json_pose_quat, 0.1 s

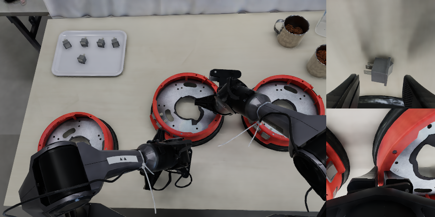R 338 -104 63, 27 -2 -96, 5 100 0, 8. L 167 109 49, 12 38 -92, -99 16 -6, 45. Camera 0 1 853, 38 8 -92, 6 -100 -7
{"right": {"position": [0.338, -0.104, 0.063], "rotation": [0.136, 0.027, 0.990, -0.004], "gripper": 0.008}, "left": {"position": [0.167, 0.109, 0.049], "rotation": [0.175, -0.640, 0.740, 0.109], "gripper": 0.045}}

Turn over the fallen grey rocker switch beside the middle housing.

{"right": {"position": [0.331, -0.105, 0.054], "rotation": [0.124, 0.021, 0.992, -0.014], "gripper": 0.000}, "left": {"position": [0.167, 0.112, 0.063], "rotation": [0.185, -0.710, 0.677, 0.058], "gripper": 0.046}}
